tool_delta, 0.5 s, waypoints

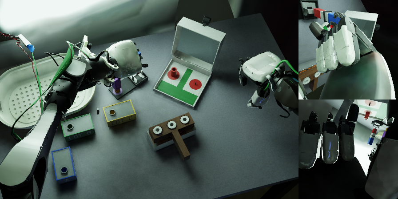R 283 910 543, -56 83 -5, 22 8 -97, 50, tips 41 110 70, 45 35 76, 24 75 5, 38 73 -10, 51 70 -25. L -94 893 598, 1 100 -1, 83 0 55, 33, tips 35 -98 75, 37 -40 78, 22 -73 12, 37 -72 -1, 51 -71 -14. Camera 1008, 0 87 50, 100 0 0

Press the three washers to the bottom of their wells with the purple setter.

R498503503499499500505t500499500i500500500 L507497509499501497507t500500500i500499500
